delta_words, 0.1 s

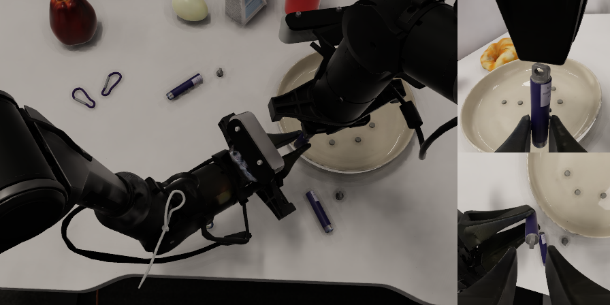R 92 553 285, -14 99 9, 97 12 22, 21. L 74 625 293, 77 30 56, 52 20 -83, 12. Camera 715, -2 91 41, 100 2 0

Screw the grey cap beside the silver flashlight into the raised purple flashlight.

R up 13 away 1 tipaway 1 open 1 L left 1 down 1 tipaway 0 close 12
